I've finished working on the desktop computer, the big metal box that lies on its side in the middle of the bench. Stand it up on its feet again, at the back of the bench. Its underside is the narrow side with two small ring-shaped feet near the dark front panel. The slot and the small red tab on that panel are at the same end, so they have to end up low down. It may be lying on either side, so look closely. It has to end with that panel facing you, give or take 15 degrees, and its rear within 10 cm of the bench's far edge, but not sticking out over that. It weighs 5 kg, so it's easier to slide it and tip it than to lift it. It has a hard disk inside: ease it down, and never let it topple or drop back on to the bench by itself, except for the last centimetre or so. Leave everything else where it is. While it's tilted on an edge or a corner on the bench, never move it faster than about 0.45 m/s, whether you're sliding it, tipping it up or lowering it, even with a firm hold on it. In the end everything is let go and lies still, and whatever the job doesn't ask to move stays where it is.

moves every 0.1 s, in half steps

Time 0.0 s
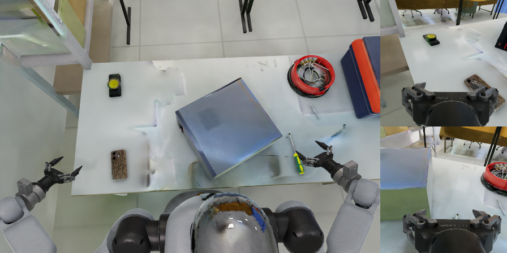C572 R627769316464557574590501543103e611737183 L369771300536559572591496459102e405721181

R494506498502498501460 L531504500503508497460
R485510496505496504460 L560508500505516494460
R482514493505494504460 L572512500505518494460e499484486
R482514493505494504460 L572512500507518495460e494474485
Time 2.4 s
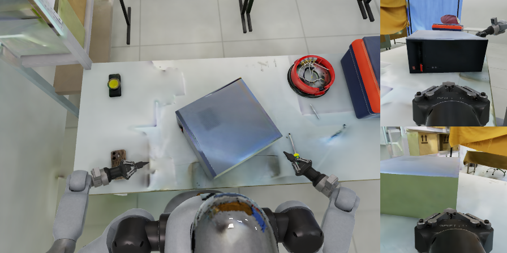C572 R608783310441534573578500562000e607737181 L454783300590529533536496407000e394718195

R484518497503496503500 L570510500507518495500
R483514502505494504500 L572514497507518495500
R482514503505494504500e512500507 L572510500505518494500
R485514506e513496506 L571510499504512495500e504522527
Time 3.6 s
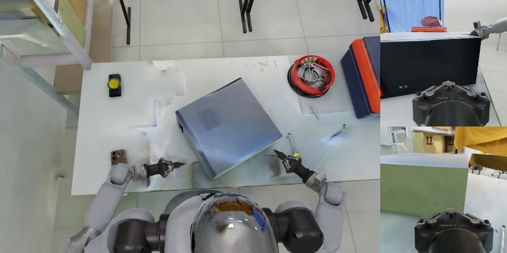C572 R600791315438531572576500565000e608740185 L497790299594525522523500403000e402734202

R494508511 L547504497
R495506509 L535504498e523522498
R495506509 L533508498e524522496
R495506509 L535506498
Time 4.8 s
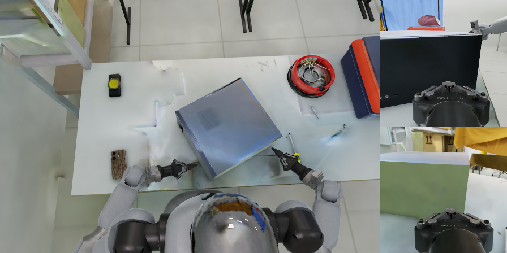C572 R598793318438531572576500565000e608742187 L511793298594524522523500403000e409740202

R499502504 L508502499
L506500499
hold
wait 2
R495502506502500501500 L515500507
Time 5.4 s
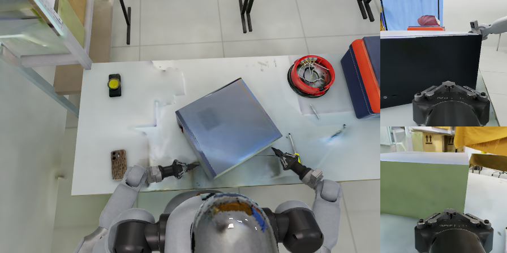C572 R598793318438531572576500565000e608743188 L512794298594524522523500403000e410741202

R493502512 L525500513
R490496515 L524494512
R493488515 L515490507
R500500500 L500500500
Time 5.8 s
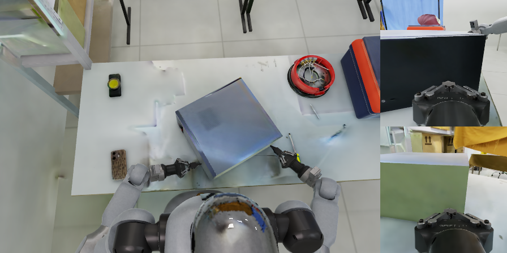C572 R597793321438530572576500565000e607744189 L514794299594525522523499403000e411743203

R500500500 L500500500
L497506500
R499496502 L496508499
L497506497
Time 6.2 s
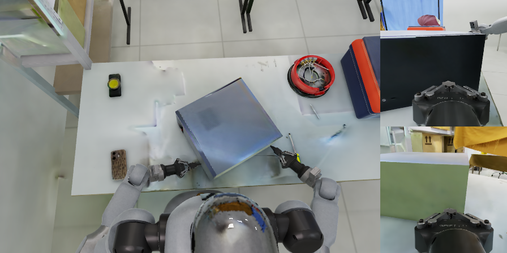C572 R597793321438530572576500565000e607744189 L514794299594524522523500403000e411743203

hold
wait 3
R496494502 L503496500
R492490504 L506492502497500500500
R492486506 L510488503
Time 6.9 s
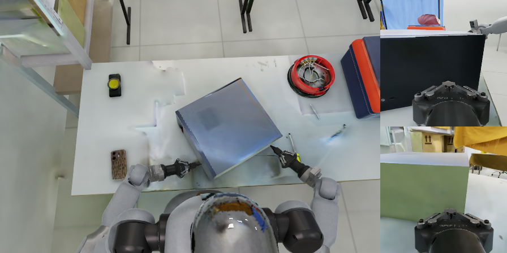C572 R597793321438531572576501565000e608743189 L514794299594525522523499403000e411743203

R491482511 L512482505
R491478514 L511482506
R492476519 L513480506
R494474523 L516478508
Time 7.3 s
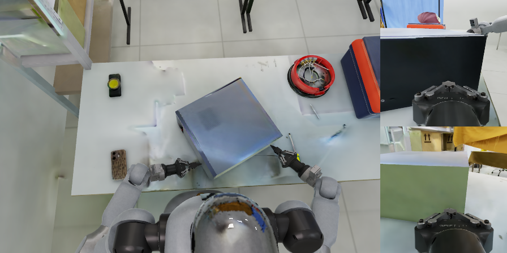C572 R597792321438533572576502565000e608743189 L514793299594527522523498403000e411743203

R494474529 L518478510
R496474533 L521476512
R497472539506498502500 L523474513504498495500
R497476539 L523478513
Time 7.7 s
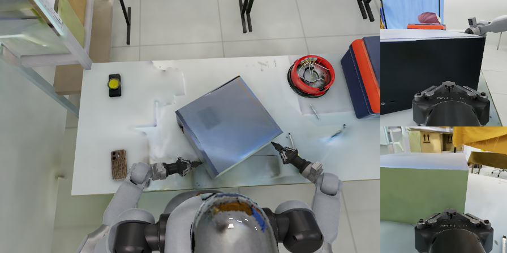C572 R598791325438533572576502565000e610744192 L516792300594527522523498403000e412743204

R496482536 L523480513
R496482536 L523482513503498497500
R495484537 L523484513
R500500500500500500500 L500500500500500500500
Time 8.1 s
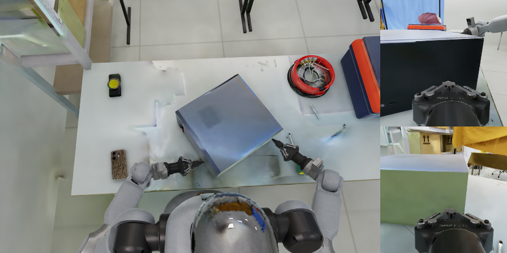C572 R599790328438532571576501565000e611745194 L518792301594527522524498403000e412744204

L500500500
R498498506
hold
hold
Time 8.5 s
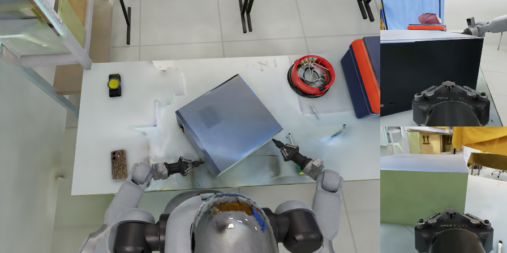C572 R599790328438532572576501565000e611745194 L518792300594526522524498403000e413744204

hold
R499498502502498501500 L500496503501500498500
R497496503504498501500 L502492504504500495500
R498494506 L505490504
R496492505 L506490505
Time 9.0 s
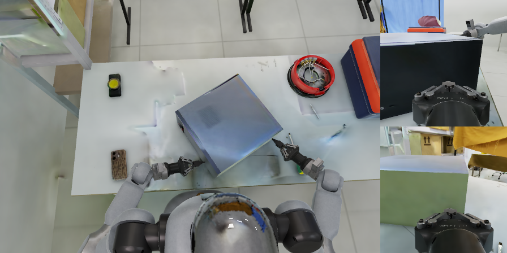C572 R599789328437531572575501566000e611745195 L518791301594524523524499403000e413744204

R496492507 L506490505
R497490510 L508488506
R499490514 L509488508
R499490517 L511490509
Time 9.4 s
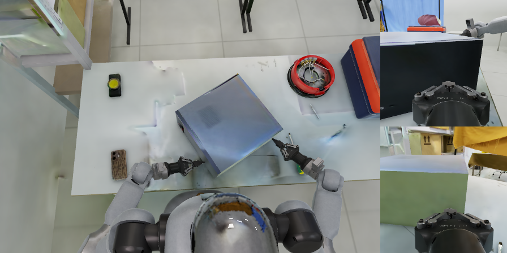C572 R599789329437532571575501566000e612745195 L518791301594525522523499403000e413744204

R499490523 L514490511501498498500
R501492527 L515490513
R500500500500500500500 L500500500500500500500
R500500500
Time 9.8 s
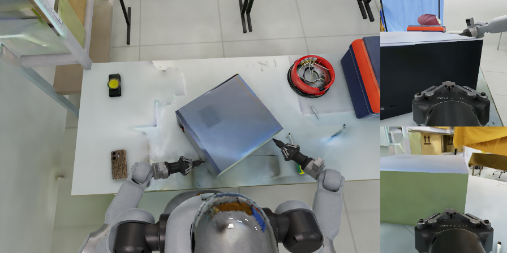C572 R599789328437532571575501566000e612745195 L518791301594526522523499403000e413744204

R498500496 L494498495
R498502493 L494498495
R498502493 L496500499
hold
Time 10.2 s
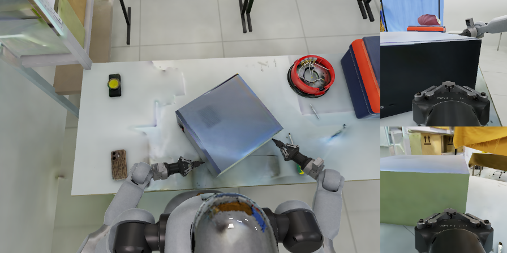C572 R599789328437532571575501566000e612745195 L518791300594526522523499403000e412744204

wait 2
R500496500503500500500 L502492504
R497490503 L505488504501496498500
R498486506 L506484505
R496486507 L509484502
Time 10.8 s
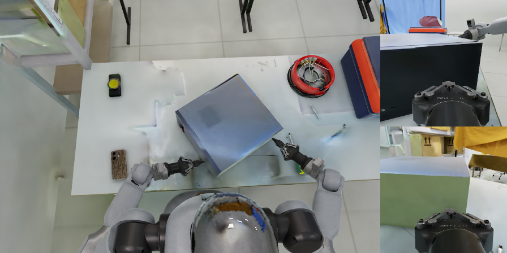C572 R598787329437531571575501566000e611745195 L518789301594525524525499403000e412744203

R498486509 L507484504
R500484510 L506484505
R502480517 L509482508
R504478524 L512478510
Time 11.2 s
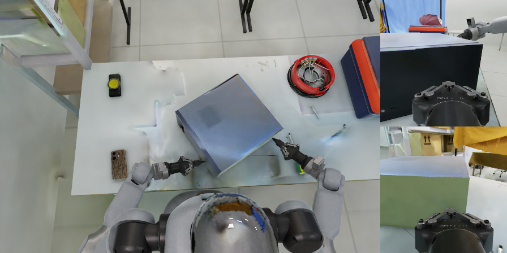C572 R599787329437533570575502566000e612745195 L519789301594527523525498403000e412744203

R505476535 L518476512
R506474543506500502500 L521472515504498495500
R505472548507500501500 L524472518504496495500
R503472547507500501500 L524474515
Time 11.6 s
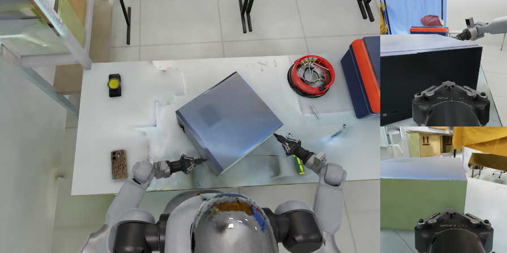C572 R600785334437532571575501566000e614746200 L521787303593526525526499403000e413745204

R500474544 L524474515
R498474543 L524474515503498497500
R496474543 L524474515
R496474543 L524474515501498496500
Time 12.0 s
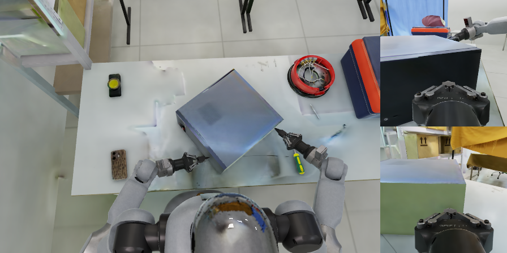C572 R602783341438532571575501566000e616747204 L523785305593527526527499404000e415746205

R493474543 L524474515501498496500
R493476543503496503500 L524476515504496495500
R500500500500500500500 L500500500500500500500
R500500500500500500500 L500500500
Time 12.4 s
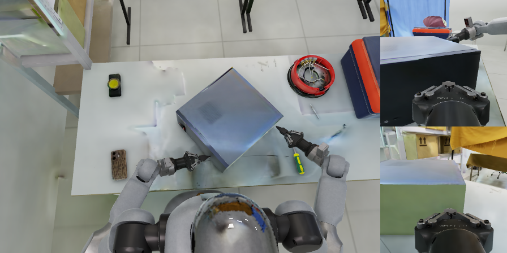C572 R603782342437532571575501566000e618747206 L525784306593527527528499404000e416747206

R490500502 L494504495
R494500501 L494506495
R498502496 L495506496
hold
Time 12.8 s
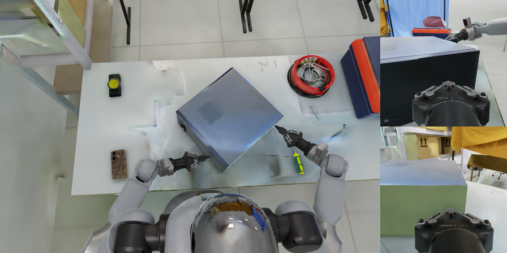C572 R602782343437532571575501566000e617748206 L524784306593526526528499404000e415747205

hold
R499496502505506504500 L502496501501500498500
R495490503511512506500 L503490503503500497500
R493488502507508504500 L505486504
R492486504 L506484505
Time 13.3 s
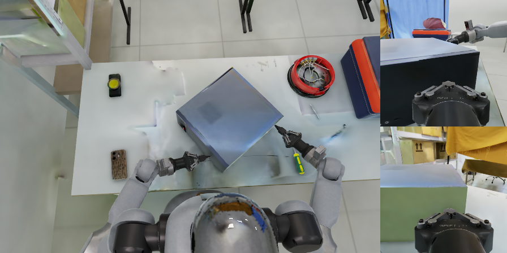C572 R601781343440527575578501562000e613749204 L524783306593525526528499404000e415747205

R495482509500502500500 L508482506
R494478513502504501500 L508482506
R495476522503508500500 L509484508501498498500
R495474532506512499500 L514482511
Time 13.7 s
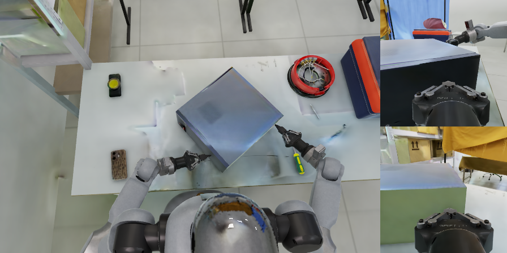C572 R602781344444529577581502558000e612750203 L525781307593526527528499404000e415747206

R493472543506516499500 L519482515501496498500
R491470549504518501500 L522482518
R488470552504518501500 L523482519
R484472551507518501500 L523482519503498497500
